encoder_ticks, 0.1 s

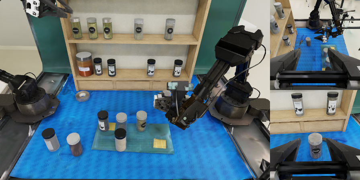R joints 35 26 24 -55 104 148, -11 -157 138, 99 -2 -16, -2 -100 -1, 53. L joints 1 -55 22 -2 53 1, -2 227 464, -1 -94 -35, -100 1 1, 53. Camera -621 5 603, 81 -1 -59, 0 -100 2
2446,2344,2320,1417,3234,3728,53,2061,1423,2299,2025,2653,2058,53

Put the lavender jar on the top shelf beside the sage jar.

2446,2360,2326,1416,3236,3732,54,2061,1423,2299,2025,2653,2058,54
